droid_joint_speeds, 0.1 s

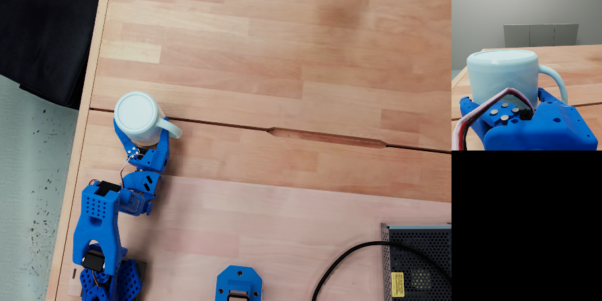R joints 5 56 43 -93 92, 275 -17 45, 99 -8 -11, -8 -100 -1, 82. Camera 168 -233 853, 10 10 -99, 20 -98 -8

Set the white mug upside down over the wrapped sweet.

[0.01, -0.02, 0.01, 0.01, 0.00, 0.45]
